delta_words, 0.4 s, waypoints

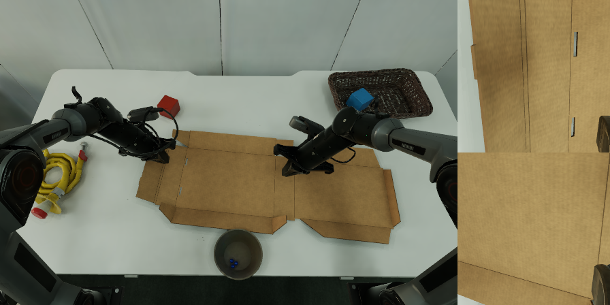R 151 653 308, -43 90 -1, 90 42 -12, 0. L -171 652 344, 42 91 4, 90 -42 -11, 0. Camera 750, 0 87 49, 100 0 0

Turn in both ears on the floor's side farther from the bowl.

R right 58 down 20 away 110 tipaway 4 tipright 1 L left 20 down 20 away 129 tipaway 6 ccw 3
